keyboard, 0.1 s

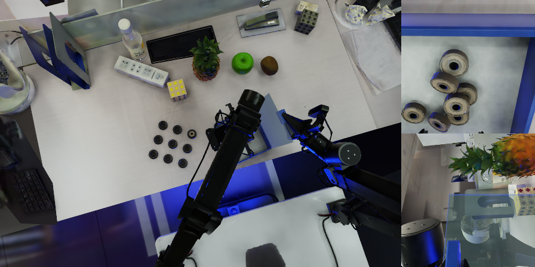R 253 707 145, -76 -5 64, -11 99 -5, 8. L 136 819 120, 10 99 2, -36 2 93, 30. Camera 882, 1 99 13, 100 -1 0

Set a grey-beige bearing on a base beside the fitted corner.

R> x8 L> d1 f7 w1 x1
